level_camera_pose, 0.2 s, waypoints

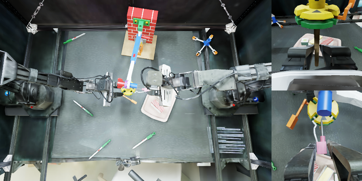R 53 643 158, -68 74 4, 4 -2 100, 15. L -28 736 173, 96 27 -4, -5 3 -100, 10. Camera 877, 1 97 23, 100 -1 0
R513661290432574504504498600015 L493684293596527496495503400010

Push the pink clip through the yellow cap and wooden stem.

R512661290430572504506500600000 L494684295596527498497502400000
